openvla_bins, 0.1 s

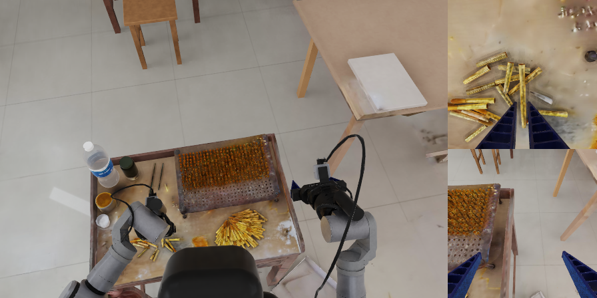R 277 99 1144, -15 -40 91, 98 -17 8, 103. L -220 298 1238, -2 30 95, 99 -13 6, 15. Camera 1248, -2 -48 -88

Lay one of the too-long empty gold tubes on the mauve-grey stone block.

128 128 128 128 128 128 255 127 128 130 128 128 128 34
